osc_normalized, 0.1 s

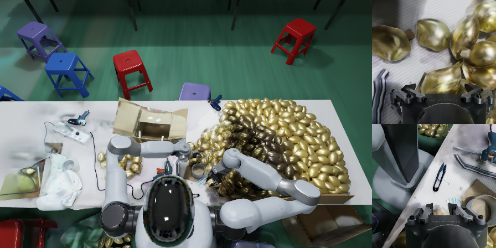R 253 -177 134, -19 37 -91, 89 45 0, 32. L 454 -96 34, 19 -28 -94, 16 -94 31, 101. Camera -98 -47 1413, 52 0 -85, -1 -100 -1

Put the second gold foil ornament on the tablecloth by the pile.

[0.000, 0.000, 0.000, 0.000, 0.000, 0.000, 0.41, 0.000, 0.001, 0.004, 0.000, 0.000, 0.000, -0.91]
